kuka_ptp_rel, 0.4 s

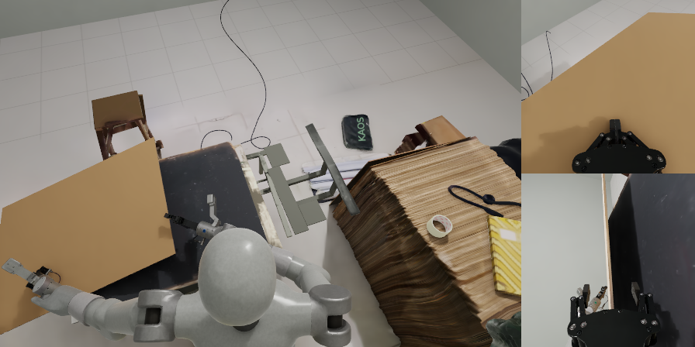R joints 32 -1 -68 -77 109 5 -12, 392 308 134, 38 90 -22, 8 -27 -96, 66. L joints -5 44 -50 -30 -21 18 -5, 207 886 -24, 34 71 -62, 90 -43 0, 0. Camera -98 -23 1304, 52 -2 -86, -1 -100 2

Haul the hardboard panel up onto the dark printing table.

R: PTP_REL {A1 2.58, A2 -3.15, A3 -1.66, A4 5.71, A5 1.05, A6 -0.30, A7 2.59}
R: GRIP(56.3)
